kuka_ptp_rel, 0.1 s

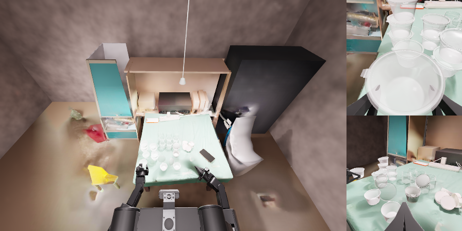R joints 5 29 -4 -96 -31 44 2, 395 -213 202, 71 70 1, 70 -71 0, 0. L joints 1 -19 -21 90 21 22 -13, 467 242 75, 94 4 -34, 5 -100 2, 58. Camera -76 -3 1305, 69 -2 -72, -1 -100 2

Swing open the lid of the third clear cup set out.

L: PTP_REL {A1 0.65, A2 -1.05, A3 -0.65, A4 3.06, A5 -0.07, A6 -1.20, A7 -2.67}
L: GRIP(56.1)
